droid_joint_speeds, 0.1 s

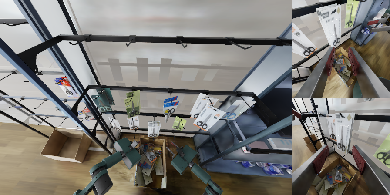R joints 103 -91 64 69 -46 17 -144, 520 -162 666, 74 62 -27, 64 -77 0, 41. L joints -91 -95 144 -110 21 47 -1, 517 43 711, 54 -59 -60, -73 -68 1, 23. Base. Camera 303 0 1383, 68 0 -73, 0 -100 0

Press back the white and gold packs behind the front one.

[0.00, 0.00, 0.00, 0.00, 0.00, 0.00, 0.00, 0.53, 0.00, 0.00, 0.00, 0.00, 0.00, 0.00, 0.00, 0.74, 0.049, -0.004, 0.01]
